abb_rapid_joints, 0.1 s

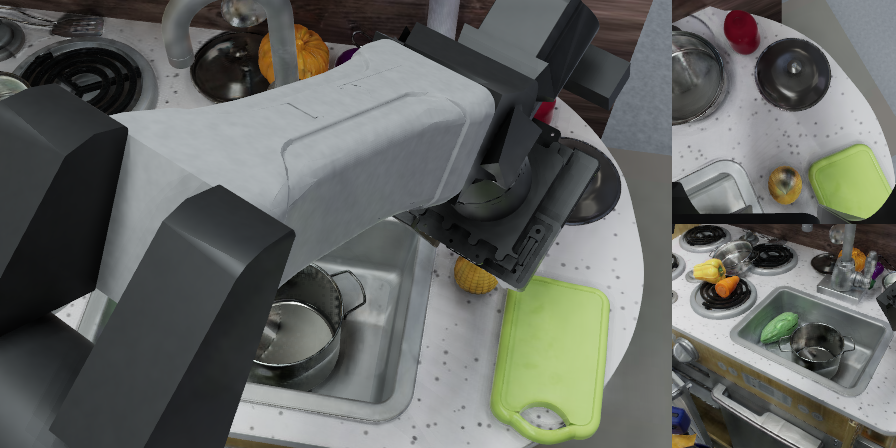R joints -26 115 85 -32 0 0, 402 -199 115, 42 -21 -88, -45 -89 0, 57. Camera 32 -162 683, 56 10 -83, 17 -99 0
MoveAbsJ [-26.3,114.8,84.7,-31.9,0.2,0.3], vmax, fine, tool0;
g_MoveTo 56.9;

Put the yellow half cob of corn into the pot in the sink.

MoveAbsJ [-26.2,116.1,84.6,-29.3,-0.2,-0.6], vmax, fine, tool0;
g_MoveTo 56.3;
